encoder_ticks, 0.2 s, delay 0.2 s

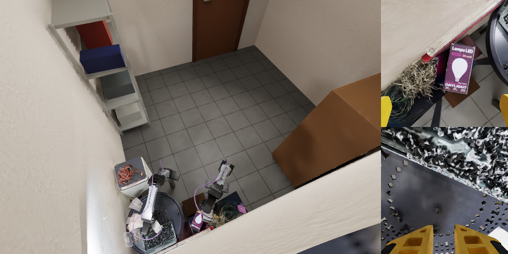R joints 2 120 98 -65 -1 -59, 413 -215 68, 5 2 -100, 88 -48 4, 15. L joints -16 79 98 -83 -7 -13, 281 172 297, 46 0 -89, -1 -100 0, 93. Camera 448 92 1635, -52 -13 -85, -24 97 0
2072,3412,3165,1304,2040,1373,15,1867,2943,3164,1107,1968,1897,93

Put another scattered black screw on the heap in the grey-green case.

2061,3405,3114,1314,2060,1328,15,1867,2943,3164,1107,1968,1897,93
